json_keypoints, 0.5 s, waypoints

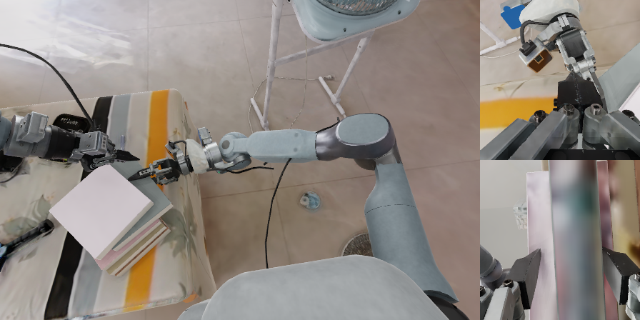R 398 295 108, -24 97 1, 0 1 -100, 54. L 423 264 194, 6 -67 -74, -98 10 -17, 0. Camera 105 47 788, 42 -6 -90, -14 -99 0
{"right": {"points": [426.3, 178.8, 107.0, 397.9, 295.1, 144.8, 397.5, 295.6, 71.0]}, "left": {"points": [415.8, 344.7, 282.4, 413.4, 265.3, 191.9, 433.0, 263.3, 195.3]}}

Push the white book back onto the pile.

{"right": {"points": [426.2, 179.0, 106.5, 396.7, 295.1, 124.6, 396.5, 295.4, 90.9]}, "left": {"points": [416.0, 339.8, 284.1, 394.6, 266.3, 187.0, 453.8, 262.0, 195.7]}}
